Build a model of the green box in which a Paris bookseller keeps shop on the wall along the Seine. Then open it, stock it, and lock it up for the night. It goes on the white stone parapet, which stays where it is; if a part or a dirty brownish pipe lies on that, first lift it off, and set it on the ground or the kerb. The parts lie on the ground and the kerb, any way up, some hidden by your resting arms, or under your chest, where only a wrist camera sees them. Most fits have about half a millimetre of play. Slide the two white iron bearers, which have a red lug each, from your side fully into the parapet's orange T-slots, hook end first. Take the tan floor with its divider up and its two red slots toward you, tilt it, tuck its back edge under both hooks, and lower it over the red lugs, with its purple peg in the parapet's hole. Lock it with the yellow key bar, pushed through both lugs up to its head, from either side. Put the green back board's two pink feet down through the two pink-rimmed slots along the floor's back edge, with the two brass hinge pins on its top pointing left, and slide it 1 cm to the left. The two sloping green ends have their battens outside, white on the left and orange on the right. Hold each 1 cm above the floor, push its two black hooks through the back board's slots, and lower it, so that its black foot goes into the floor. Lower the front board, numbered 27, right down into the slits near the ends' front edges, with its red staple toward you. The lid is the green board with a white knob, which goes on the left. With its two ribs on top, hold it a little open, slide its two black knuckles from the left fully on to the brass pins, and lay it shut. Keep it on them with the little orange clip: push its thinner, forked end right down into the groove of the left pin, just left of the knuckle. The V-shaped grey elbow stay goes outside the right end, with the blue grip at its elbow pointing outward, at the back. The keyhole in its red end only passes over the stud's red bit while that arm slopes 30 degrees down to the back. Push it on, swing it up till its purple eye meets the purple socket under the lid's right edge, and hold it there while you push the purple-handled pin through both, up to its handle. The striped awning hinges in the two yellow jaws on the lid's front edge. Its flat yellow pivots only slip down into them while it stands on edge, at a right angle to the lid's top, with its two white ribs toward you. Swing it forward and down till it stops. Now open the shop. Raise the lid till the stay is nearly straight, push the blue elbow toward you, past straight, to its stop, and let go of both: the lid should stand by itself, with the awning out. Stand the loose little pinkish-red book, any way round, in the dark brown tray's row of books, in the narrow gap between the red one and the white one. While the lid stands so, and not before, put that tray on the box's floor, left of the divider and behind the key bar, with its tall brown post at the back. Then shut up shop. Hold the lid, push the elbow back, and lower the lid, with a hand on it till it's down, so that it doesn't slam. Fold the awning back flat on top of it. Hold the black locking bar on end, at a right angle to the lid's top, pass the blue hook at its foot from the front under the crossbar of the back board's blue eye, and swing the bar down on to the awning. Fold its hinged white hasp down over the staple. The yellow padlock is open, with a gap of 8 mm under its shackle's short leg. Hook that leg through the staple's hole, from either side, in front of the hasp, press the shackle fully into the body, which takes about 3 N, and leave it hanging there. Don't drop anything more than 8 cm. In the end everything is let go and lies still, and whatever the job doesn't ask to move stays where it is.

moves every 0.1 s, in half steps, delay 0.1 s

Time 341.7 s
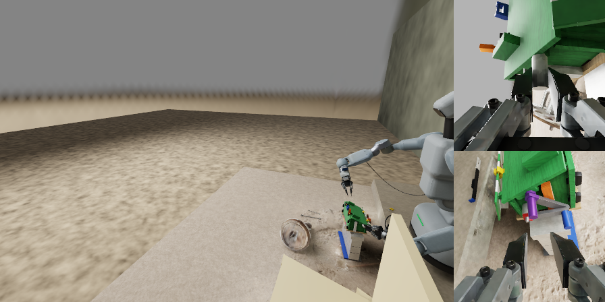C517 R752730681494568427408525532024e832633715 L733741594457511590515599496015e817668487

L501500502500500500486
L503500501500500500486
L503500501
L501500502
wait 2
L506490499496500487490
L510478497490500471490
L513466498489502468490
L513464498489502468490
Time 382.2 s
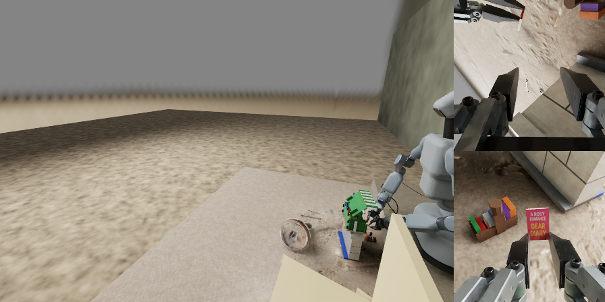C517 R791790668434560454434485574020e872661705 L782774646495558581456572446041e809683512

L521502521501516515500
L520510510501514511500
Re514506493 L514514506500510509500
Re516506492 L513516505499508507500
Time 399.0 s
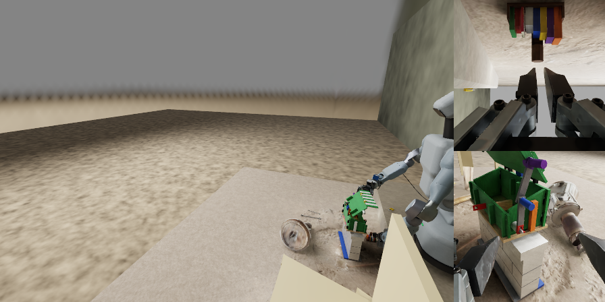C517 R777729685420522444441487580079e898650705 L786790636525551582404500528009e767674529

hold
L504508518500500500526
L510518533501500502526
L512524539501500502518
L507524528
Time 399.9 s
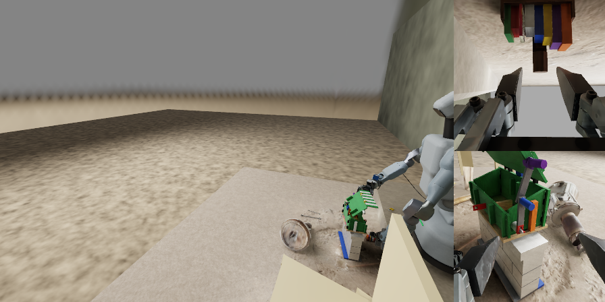C517 R777729685420522444441487580079e898650705 L789795645525551583404499529034e772678538

L499508507
L498508505
L499508507e516510506
L502508513e520510508
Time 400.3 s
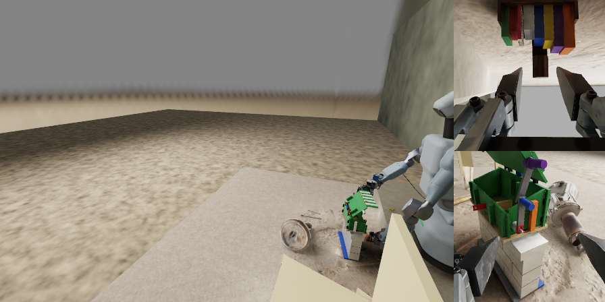C517 R777729685420522444441487580079e898650705 L790797648525551583404499529034e774679541

L499510512
L499508507
L498504501
hold
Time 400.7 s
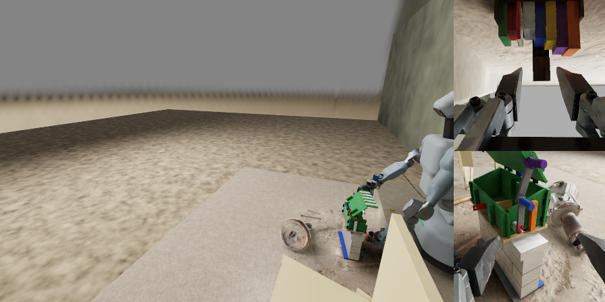C517 R777729685420522444441487580079e898650705 L790798650524551583404499529034e776681543

hold
hold
L499502498500500500466
L499502498500500500466
L500502500500500500478
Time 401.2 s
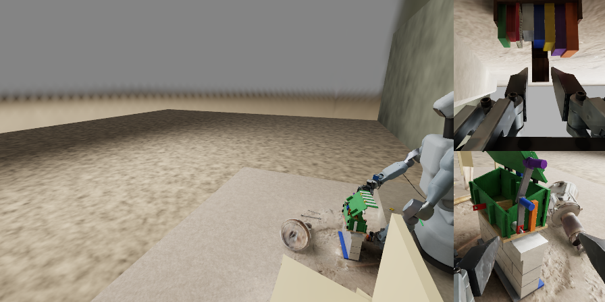C517 R777729685420522444441487580079e898650705 L790798650524551583404499529019e776681543

L501500502500500500485
L502500499499500498485
L502500499499500498485
hold
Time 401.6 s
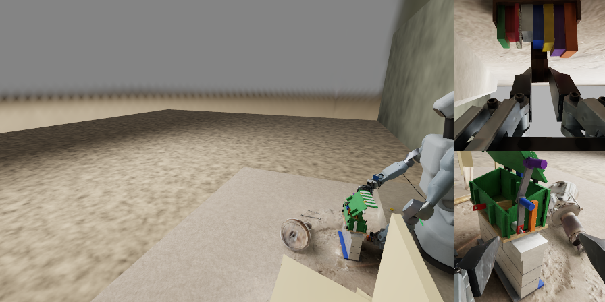C517 R777729685420522444441487580079e898650705 L790798650525551583404500529016e776681542

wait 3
L500472500
L500444500
L496412491505492502490
L499398480507482501490
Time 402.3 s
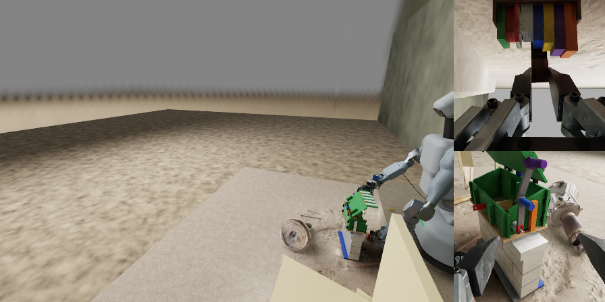C517 R777729685420522444441487580079e898650705 L788792648522552582403500526016e772677535

L499394462506476499490
L495390462508472498490
L488390461508470498490e480450418
L484394459508468498490e483450428
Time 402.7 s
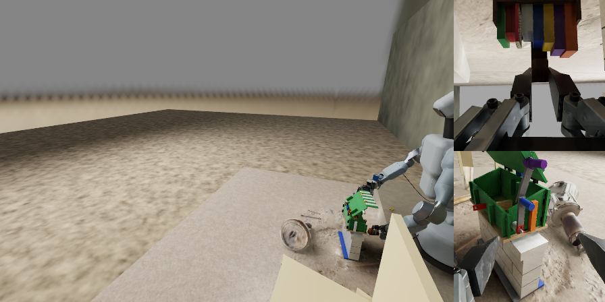C517 R777729685420522444441487580079e898650705 L784773639504550587400498506016e767668515

L478398455508470498490
L473402453506468499490
L463406451507466501490
L462406454509466500490
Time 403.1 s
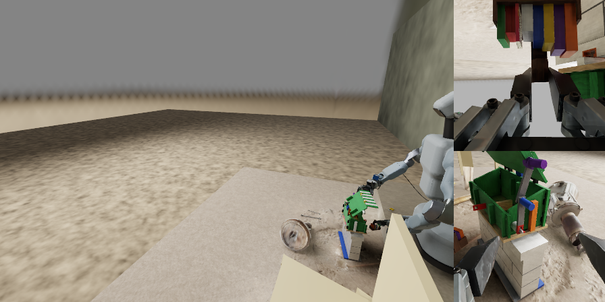C517 R777729685420522444441487580079e898650705 L775752626479546586402496479016e766658499

L458412451508464498490
L456414450507464501490e502464463
L456420450507464501490e499468471
L458426449508466498490
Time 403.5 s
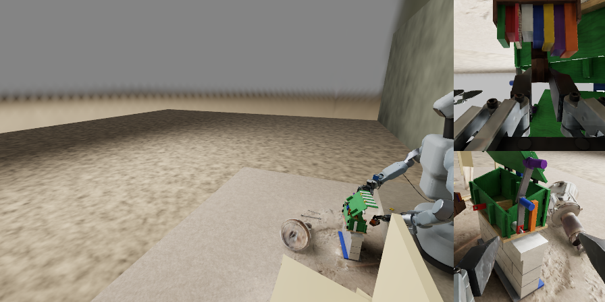C517 R777729685420522444441487580079e898650705 L765737616459543580410496456016e768652491

L459434449508464498490
L458438447507464501490
L471454463505472502490
L478472477504480500490
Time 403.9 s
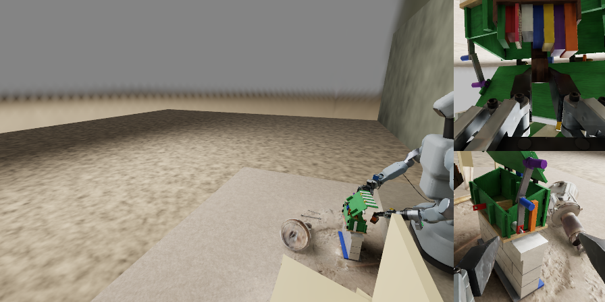C517 R777729685420522444441487580079e898650705 L757725605439539569424498434016e770647486

L485482487504486500490
L489486492503490501490
L493496504
L495502513
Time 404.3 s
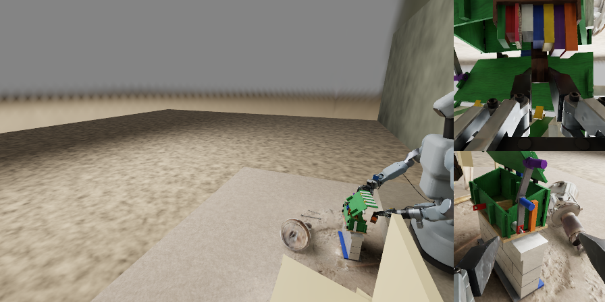C517 R777729685420522444441487580079e898650705 L753722602433538563431499428016e771648486

L493506512
L490508512
L488508512
L492506511
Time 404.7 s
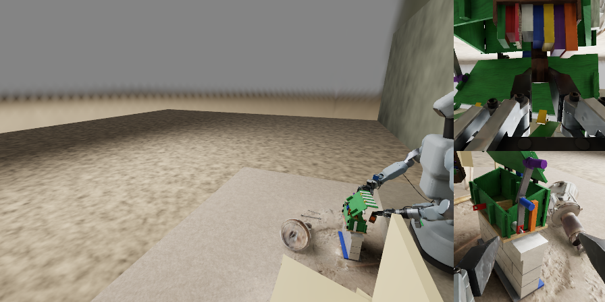C517 R777729685420522444441487580079e898650705 L753724604433538563431499427016e770650487

L494502505
L496500502
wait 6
L486500509503498501490
L475500517504496505490
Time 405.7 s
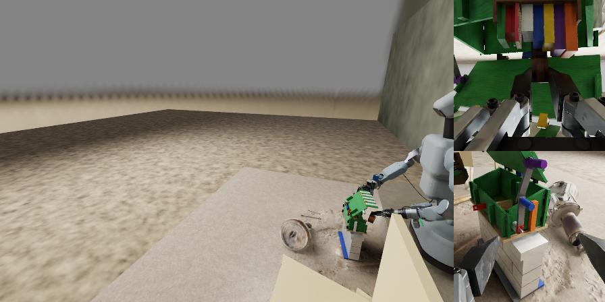C517 R777729685420522444441487580079e898650705 L751724605432538563431499427016e770651488

L468500520506496508490
L469502518506496508490
L467502514503494505490
L467500514502492504490
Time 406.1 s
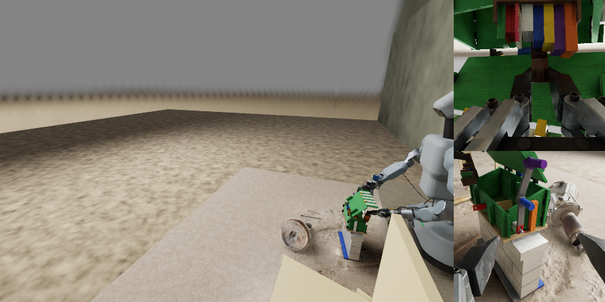C517 R777729685420522444441487580079e898650705 L746725609429533563433499425016e770654492

L465500515504490503490
L467502514501490502490
L466502512501492502490
L465502515501492502490
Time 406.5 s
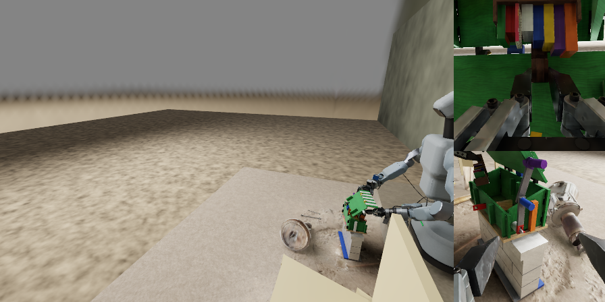C517 R777729685420522444441487580079e898650705 L739725612425531559438499421016e769658496

L469514510500488500490
L478522509500486500490
L482530504499484498490
L483532502496484497490e525536524
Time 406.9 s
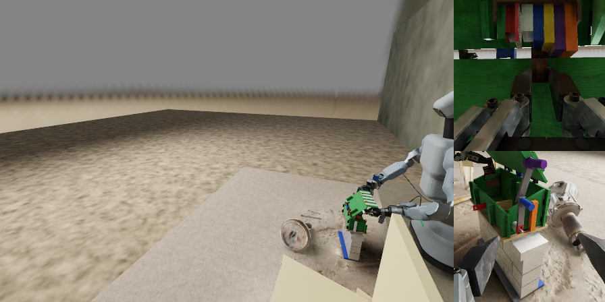C517 R777729685420522444441487580079e898650705 L733728614420530552445499416016e770662501

L486528503496488495490e525528515
L488528499496492493490
L495516498
L496514500499496498490
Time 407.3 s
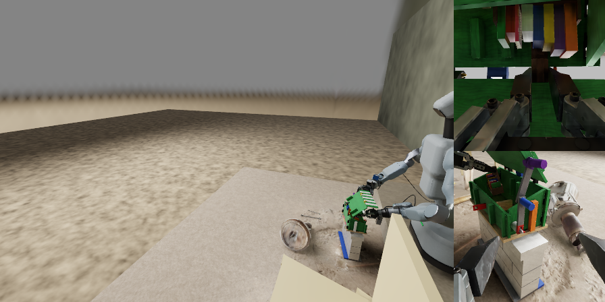C517 R777729685420522444441487580079e898650705 L731733615418534545452499413016e773667505

L496518502498496496490
L496518500497496495490
L497510499
L496506502499498498490e515510499
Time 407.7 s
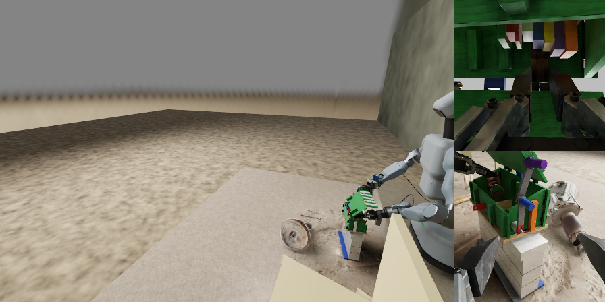C517 R777729685420522444441487580079e898650705 L730736615418537543454500411016e774668506

L496512502498498496490e519512502
L496514500498496496490
L497514499
L500508500
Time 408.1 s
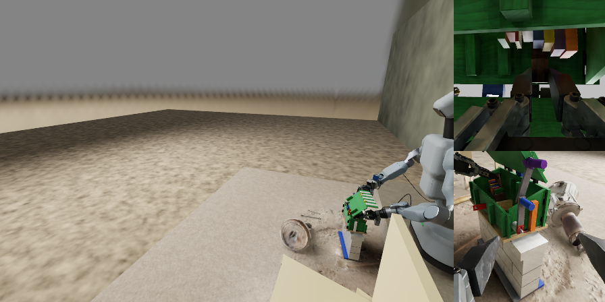C517 R777729685420522444441487580079e898650705 L729738616418539541455500411016e776670506

L501504497
hold
hold
L500508500497498495490
L500512500495496489490
